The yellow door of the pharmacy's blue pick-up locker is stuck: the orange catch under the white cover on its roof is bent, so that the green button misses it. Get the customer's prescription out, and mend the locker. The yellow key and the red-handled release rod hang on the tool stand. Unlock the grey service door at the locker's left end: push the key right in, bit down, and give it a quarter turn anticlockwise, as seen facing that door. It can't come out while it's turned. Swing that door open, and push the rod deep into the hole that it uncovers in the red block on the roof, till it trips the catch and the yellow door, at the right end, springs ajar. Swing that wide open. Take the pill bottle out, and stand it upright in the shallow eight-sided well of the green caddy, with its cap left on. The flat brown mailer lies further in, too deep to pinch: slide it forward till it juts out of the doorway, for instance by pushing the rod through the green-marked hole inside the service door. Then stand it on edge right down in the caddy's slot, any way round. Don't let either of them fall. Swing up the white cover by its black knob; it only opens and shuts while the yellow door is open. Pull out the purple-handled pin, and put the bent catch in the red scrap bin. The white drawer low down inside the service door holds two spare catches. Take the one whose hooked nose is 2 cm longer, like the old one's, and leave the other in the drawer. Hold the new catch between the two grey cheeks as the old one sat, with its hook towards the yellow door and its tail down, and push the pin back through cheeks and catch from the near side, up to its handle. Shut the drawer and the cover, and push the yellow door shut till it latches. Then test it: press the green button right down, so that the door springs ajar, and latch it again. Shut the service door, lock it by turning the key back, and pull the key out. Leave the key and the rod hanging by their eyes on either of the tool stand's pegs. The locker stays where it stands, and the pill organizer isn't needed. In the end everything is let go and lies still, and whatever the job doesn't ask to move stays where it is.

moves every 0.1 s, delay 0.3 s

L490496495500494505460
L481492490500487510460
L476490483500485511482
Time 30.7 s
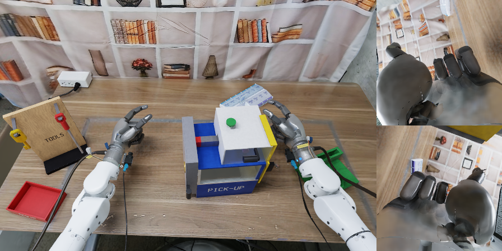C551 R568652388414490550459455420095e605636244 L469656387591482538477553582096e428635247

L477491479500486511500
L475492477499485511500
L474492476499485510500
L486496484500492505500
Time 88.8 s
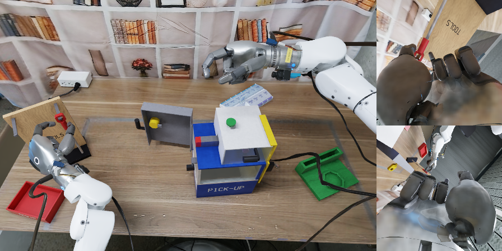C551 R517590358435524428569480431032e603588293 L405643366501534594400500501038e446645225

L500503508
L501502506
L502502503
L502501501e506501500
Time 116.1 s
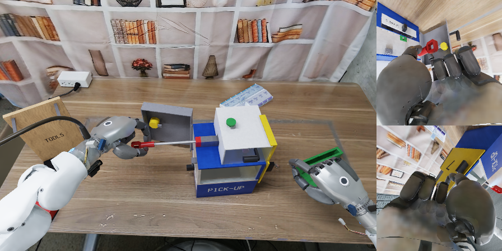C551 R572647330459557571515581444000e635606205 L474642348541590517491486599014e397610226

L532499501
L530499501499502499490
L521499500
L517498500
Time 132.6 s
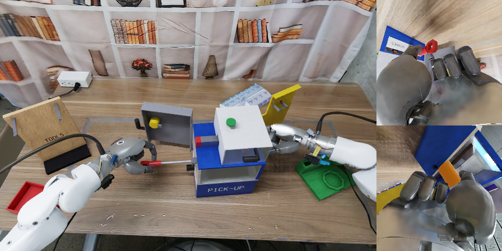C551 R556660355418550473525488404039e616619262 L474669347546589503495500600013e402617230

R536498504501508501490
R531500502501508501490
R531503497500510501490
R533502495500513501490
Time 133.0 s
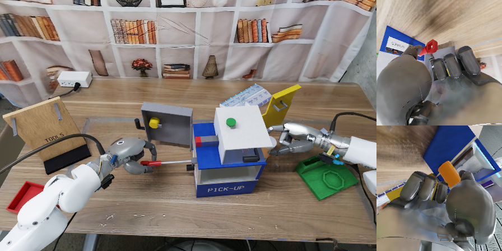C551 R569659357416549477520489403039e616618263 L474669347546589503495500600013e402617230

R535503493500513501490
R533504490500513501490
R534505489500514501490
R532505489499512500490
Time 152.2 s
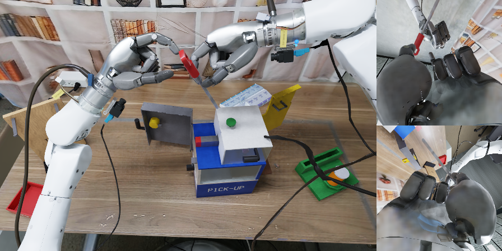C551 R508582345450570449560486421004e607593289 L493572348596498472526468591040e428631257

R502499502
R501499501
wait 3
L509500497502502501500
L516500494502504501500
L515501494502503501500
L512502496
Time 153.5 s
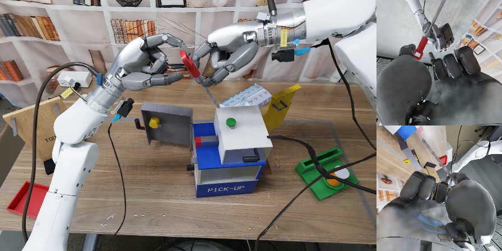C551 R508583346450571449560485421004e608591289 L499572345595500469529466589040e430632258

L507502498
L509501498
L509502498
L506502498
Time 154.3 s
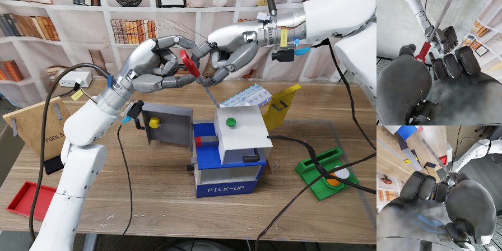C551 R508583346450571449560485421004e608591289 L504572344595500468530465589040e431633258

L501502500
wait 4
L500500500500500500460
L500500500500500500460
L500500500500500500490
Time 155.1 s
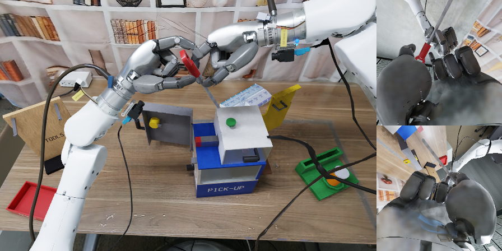C551 R508583346450571449560485421004e608591289 L504572344595500468530465589040e431633258

L500500500500500500490
L500500500500500500490
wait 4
R500500500500500500532
R500500500500500500532
R500500500500500500521
hold
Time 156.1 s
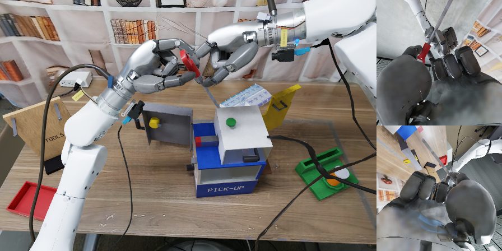C551 R508583346450571449560485421012e608591289 L504572344595500468530465589013e431633258

hold
hold
hold
hold
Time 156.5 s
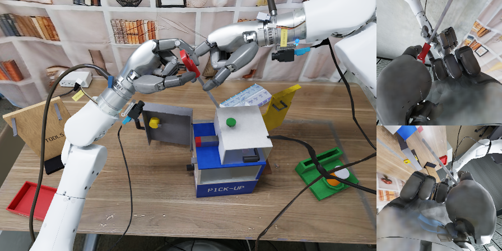C551 R508583346450571449560485421031e608590289 L504572344595500468530465589013e431633258

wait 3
R506491507
R513482513
R521482519497503501500
R526487521495505501500e512478500
R529504517492508500500e522485491 L487508501498494501490
R529519513490511498500 L474515501496489501490
R523525506490509498500 L470517500496488501490
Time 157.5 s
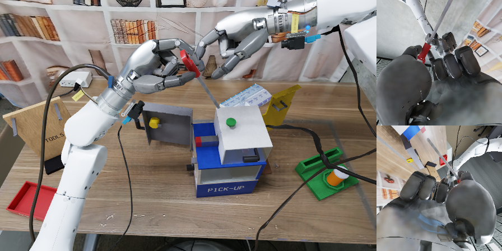C551 R515577351448568447558483421031e610587290 L504572344595500468530465589013e430633256

R522524503490509499500 L470519499496487501490
R524523504489510500500 L468519499496486500490
R524520504490509500500e520499483 L470518499496487500490
R523520504490509500500e519496483 L470519499496487501490
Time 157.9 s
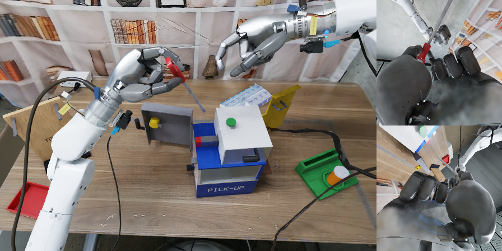C551 R524583354443562447548473417031e617585285 L496577344598500481518469593013e427634248

R525523504490510499500 L468519499496487501490
R523521503491509499500 L470518499496488501490
R522522502490509500500 L470518499496487501490
R523520502489510501500 L468518499496486501490
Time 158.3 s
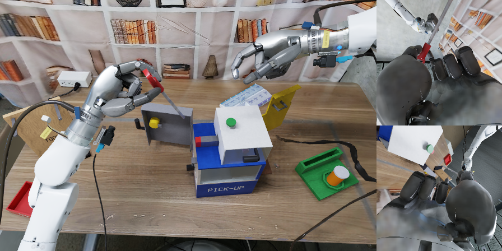C551 R535591356434554447535460415031e624585278 L482585345600500502498475597013e424636233

R523520502490509500500 L471517499496488500490
R522520502490509500500 L471517499496487500490
R522520502489509500500 L468518499496486500490
R521520502490509500500 L470517498496488500490
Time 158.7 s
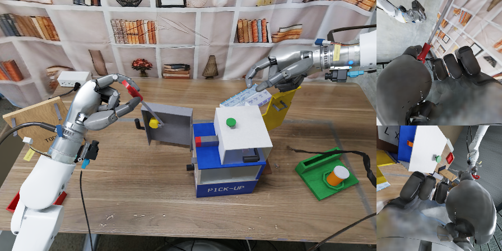C551 R543597357428547448526450418031e628586273 L472591345598502518483479596013e423636223

R520520502490509501500 L470517499496487501490e500496476
R521522501489510501500 L469518499496486501490
R519521500490509500500e508497489 L472517498496488501490
R519522499490509500500 L471517499496488500490
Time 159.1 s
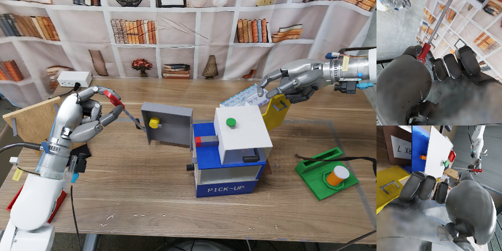C551 R551604358422539452517439423031e632586268 L461598346594504535466484593013e424636213

R518525499488509500500 L469517499496486500490
R517524499489508500500 L471516499496487500490
R516525498489508500500 L471516499497488501490
R517527498489510500500 L469517499497486501490
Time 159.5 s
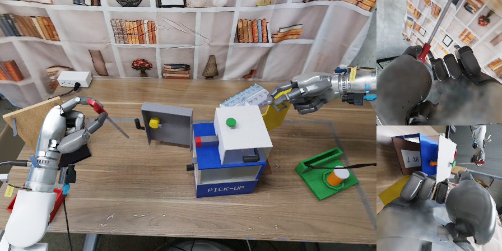C551 R558612358415531457509428431031e634586264 L449604346586507551450489586013e426635205

R516526498489509500500 L471516499496487500490
R514526497489508500500 L472516499496488500490
R513527498489509501500 L469516499497487501490
R513528497490509500500 L471516499497488500490
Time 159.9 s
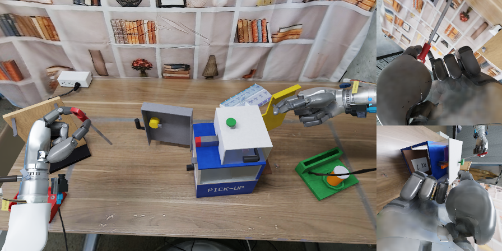C551 R565622357410524464501418443031e636587260 L436612346573512567433493574013e430635199

R512530496489509500500 L472516500496487500490
R511531495488509500500e499513494 L469517500496486500490e504500496
R510529496489508500500e498514495 L473514500497488500490e503500497
R507528496490509501500 L475516500496488501490
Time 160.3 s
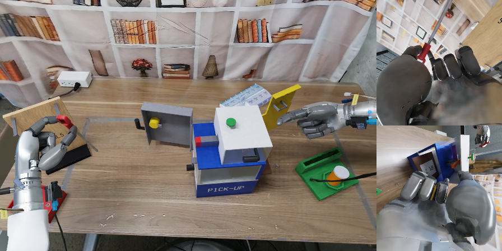C551 R569631356406519472496411454031e636588258 L426618347562515577422495563013e432636196

R507530496489510501500 L471518500496487500490
R507531494489508501500 L474515500497488500490
R505532494489508501500 L473515501497488500490
R503535494489509501500 L471517502496487500490
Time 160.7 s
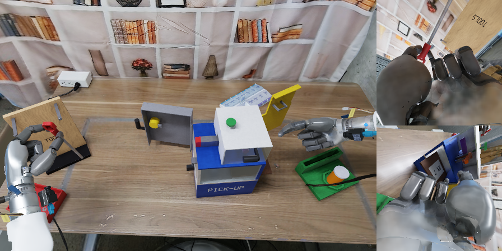C551 R572642355403514481492405468031e636592257 L414625347546520586412497547013e435636196

R503534493489508500500 L473516502497488500490
R502534492489508500500 L474515501497488500490
R501534493489509501500 L473517501497488500490
R500533493490508501500 L476515502497489500490
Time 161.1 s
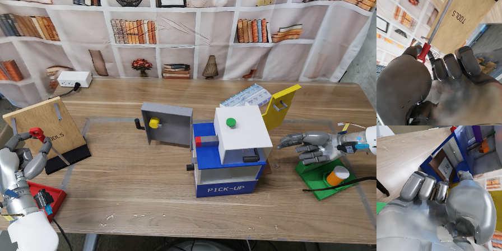C551 R573654353401511491491402484031e635596256 L402631347530525592405498531013e438638198

R501522495494505500500 L485509502498493500490
R501509498497502500500 L488506502499494500490
R501502500 L487507501498494500490
L487509501498494500490
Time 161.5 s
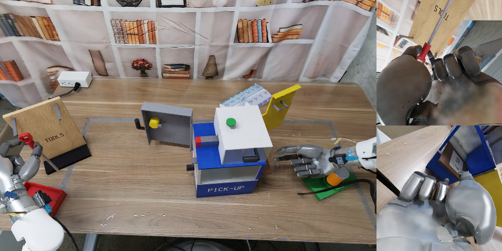C551 R573666350400509500491400498031e633600256 L392638347515530594401499516013e440640202

L489506501499495500490
L492505501499496500490
L493504501499497500490
L494504501500497500490
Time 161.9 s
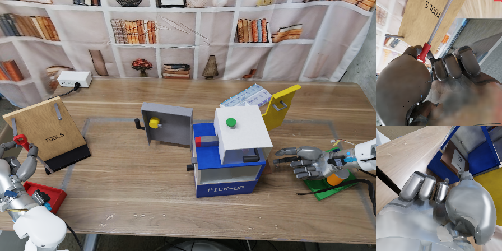C551 R573667350400509501491400500031e633601256 L387640347507532595400499508013e442642205

L493504501500497500490
L494504501499497500490
L495503501
L498501501
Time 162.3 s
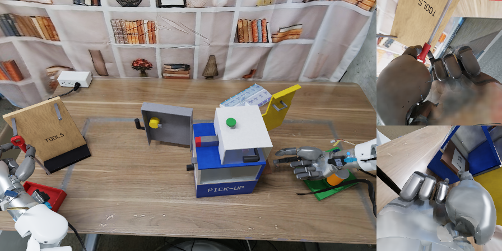C551 R573668350400509501491400500031e633601256 L384642348502533594400498503013e442642207

hold
hold
hold
L512500508
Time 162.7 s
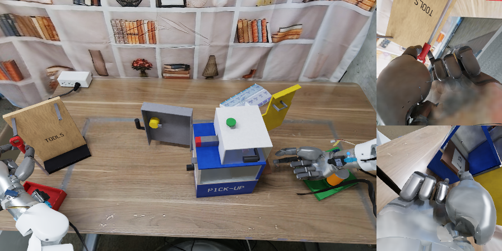C551 R573668350400509501491400500031e633601256 L383643348500534594400498501013e443643209

L525500516501499500490
L534500522
L535500523501500500490
L521499514
L519500513
L518500512
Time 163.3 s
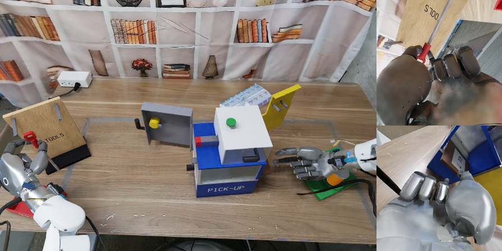C551 R573668350400509501491400500031e633601256 L392643353499533594400497499013e446644213

L522500514501500500490
L514500509
L511501507
L510500506
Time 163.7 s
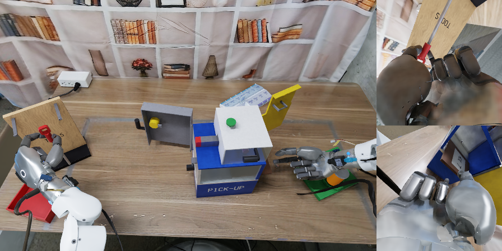C551 R574668350400509501491400500031e633601256 L401642358498532595400497499013e450645218

L511500507
L509500506
L507500505
L507501505e511501506
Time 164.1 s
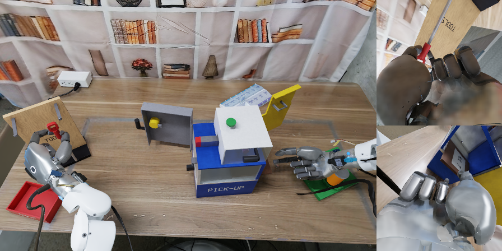C551 R574668350400509501491400500031e633601256 L404643361498532595400497499013e452645220

L507501505e512501506
L506501504500499499490
L503499502
L502500502
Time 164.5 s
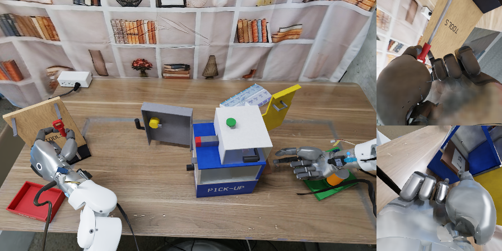C551 R574668350400509501491400500031e633601256 L408643363498532595400497499013e454646222

hold
hold
hold
hold
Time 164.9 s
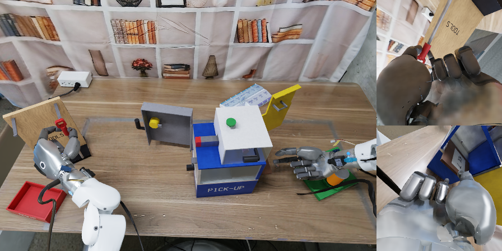C551 R574668350400509501491400500031e633601256 L408643363497532595400497498013e456646223

L499499502500502500490
L498499504499504499490
L495499506
L493498506
L493499509
L493500510
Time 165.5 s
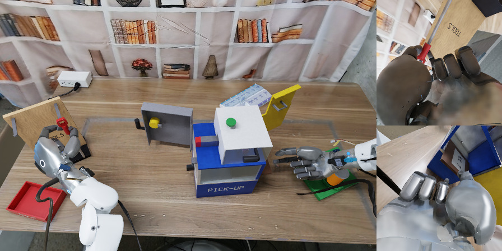C551 R574668350400509501491400500031e633601256 L408643365501533594400498502013e454646224

L495499507
L495499505
L495500506
L494501507
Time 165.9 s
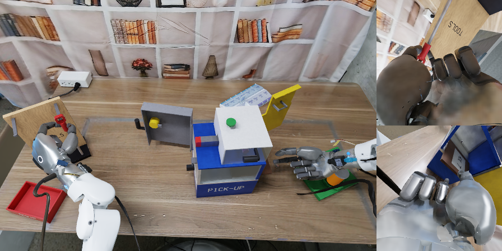C551 R574668350400509501491400500031e633601256 L406643368501533594400498502013e453646227

L496500506
L497502503
L498505502
L498505500
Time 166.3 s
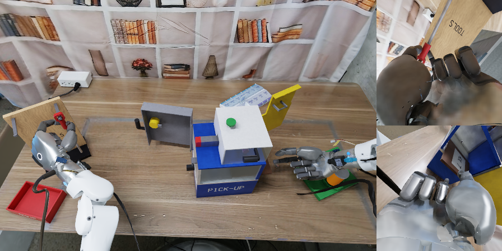C551 R574668350400509501491400500031e633601256 L405643370501533594400498502013e453646229

L498502500
hold
hold
hold
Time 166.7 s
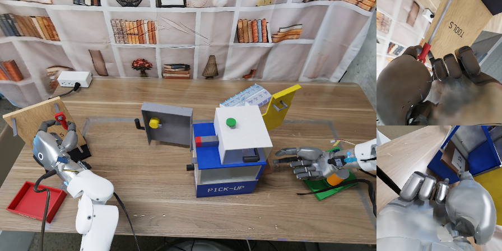C551 R574668350400509501491400500031e633601256 L405644371501533594400498502013e452646229

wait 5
L500500500500500500532
L500500500500500500532
L500500500500500500523
hold
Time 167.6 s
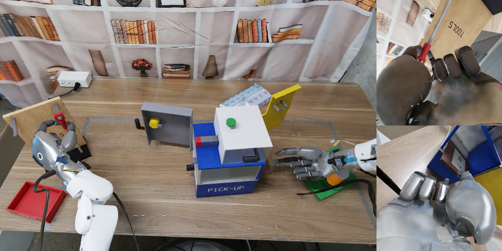C551 R574668350400509501491400500031e633601256 L405644371501533594400498502015e452646229

hold
hold
hold
L500496488
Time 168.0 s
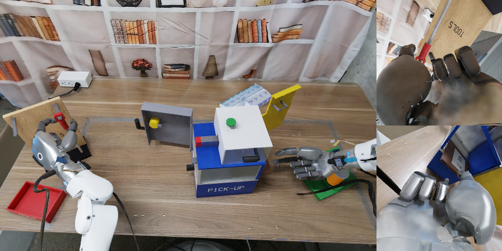C551 R574668350400509501491400500031e633601256 L405644371501533594400498502040e452646228

L500491475
L512495471499504501500
L525502474497508503500
L523504483497507503500
L526507492496508503500
L533509497496510503500
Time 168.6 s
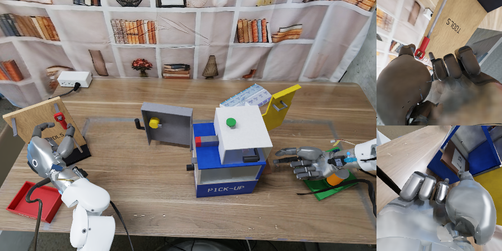C551 R574668350400509501491400500031e633601256 L408642362505534594400496507040e451645220

L538511498496512504500
L526508498497508503500
L526508498497508503500
L532509498496511503500
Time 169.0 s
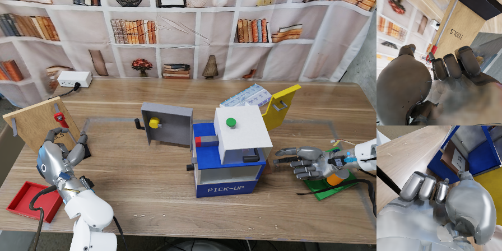C551 R574668350400509501491400500031e633601256 L420645360515539591402493520040e449644212

L537512498495513504500
L537512497495513505500
L538513497495514505500
L534511497496513504500e481494494
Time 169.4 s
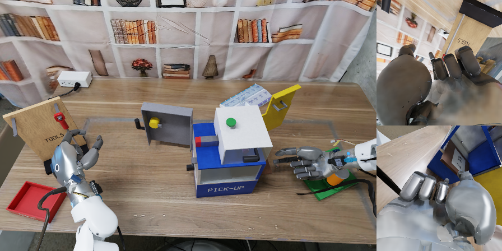C551 R574668350400509501491400500031e633601256 L429648359524543587405490531040e445643209

L534511496496513504500
L536512496496514505500
L532512497496513504500
L531513497496513504500
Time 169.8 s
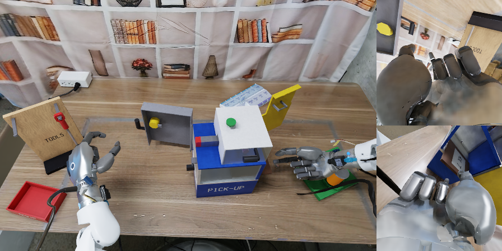C551 R574668350400509501491400500031e633601256 L442653358536550579413487548040e439641206

L533514496496514505500
L528512496496512504500
L528512496496513505500
L532512496496515506500
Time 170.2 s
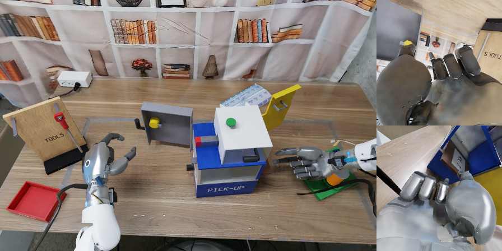C551 R574668350400509501491400500031e633601256 L457658356548557566426485566040e432639207

L526510497497511504500
L526510497497512505500
L532512495497515506500
L523508497498512505500
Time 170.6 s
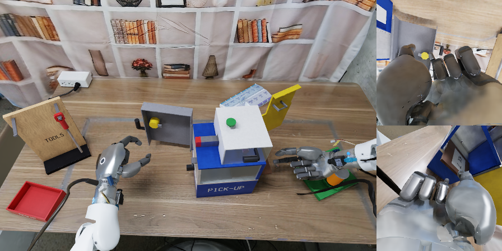C551 R574668350400509501491400500031e633601256 L467662355554564555440484578040e426637209

L524509496497512505500e486494514
L530512495496515506500
L524508496498512505500
L521506497499510504500
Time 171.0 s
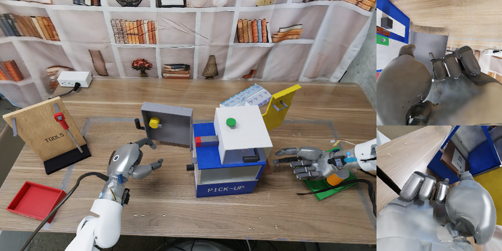C551 R574668350400509501491400500031e633601256 L476666353558569543454484587040e422635213

L523508496498511505500
L524508495497512505500
L513504498499507503500
L511502499499505503500
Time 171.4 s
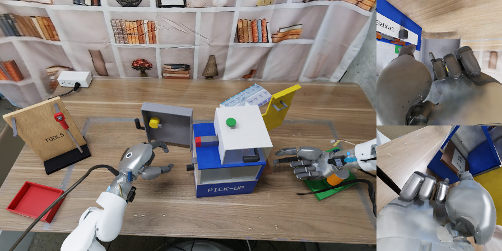C551 R574668350400509501491400500031e633601256 L487670351559575529473485595040e418633219

L512504497499506503500
L513503497499506503500
L510503498499505503500
L509502498500504502500
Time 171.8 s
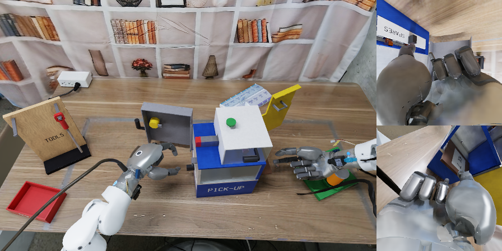C551 R574668350400509501491400500031e633601256 L491671350558578523481485597040e417632223

L508502498500504502500
L508504498499504502500
L508503498499504502500
L506502498500503501500
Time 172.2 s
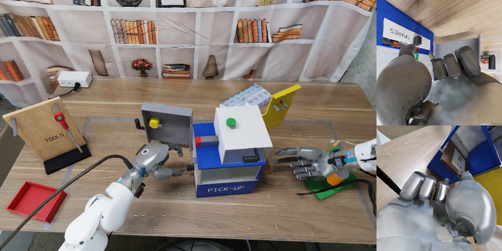C551 R574668350400509501491400500031e633601256 L495672349557580519488486598040e416632226

L504501499
L501502499
hold
hold
